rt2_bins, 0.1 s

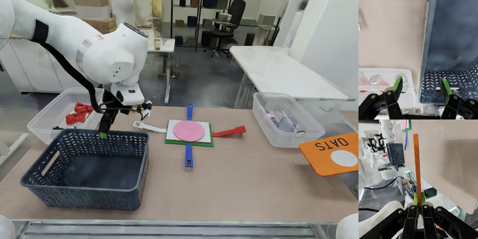R 261 -598 164, 0 90 -43, 0 -43 -90, 7. L 387 251 138, -7 38 -92, -100 -1 7, 70. Camera -82 23 555, 79 -4 -61, -1 -100 5

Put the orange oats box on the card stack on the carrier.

0 130 134 129 128 128 128 255 131 128 135 127 128 130 43
